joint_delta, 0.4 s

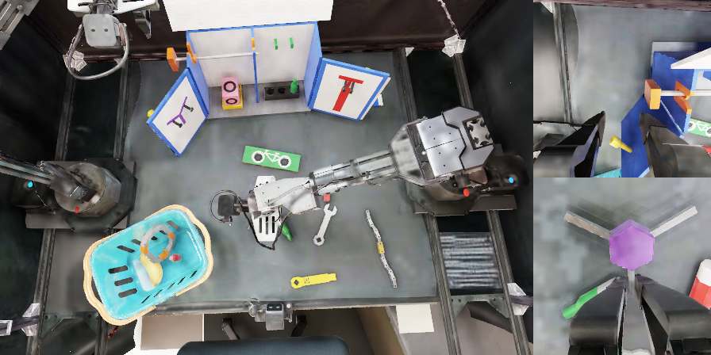R joints 9 32 -9 -1 68 12, -75 4 35, 1 -4 -100, 100 -5 1, 4. L joints 55 -4 -8 0 101 140, 275 264 293, 0 -1 -100, 4 -100 1, 32. Camera -182 14 814, 25 -1 -97, -5 -100 -1

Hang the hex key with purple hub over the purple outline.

R457366626558341445496 L500500500500500500501
